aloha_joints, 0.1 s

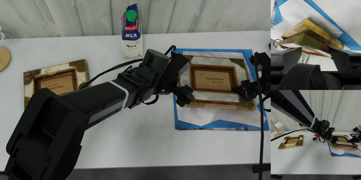R joints -19 130 85 -28 -31 -33, 472 -327 79, 39 40 -83, -38 89 25, 67. L joints -33 145 101 -2 23 3, 469 -135 83, 30 -70 -64, 75 59 -29, 66. Camera 152 -5 702, 44 3 -90, 3 -100 -2
[-0.578, 2.535, 1.754, -0.030, 0.397, 0.050, 0.79, -0.333, 2.274, 1.492, -0.496, -0.534, -0.570, 0.80]

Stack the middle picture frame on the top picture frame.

[-0.629, 2.627, 1.912, -0.053, 0.541, 0.077, 0.77, -0.351, 2.346, 1.600, -0.609, -0.680, -0.648, 0.78]
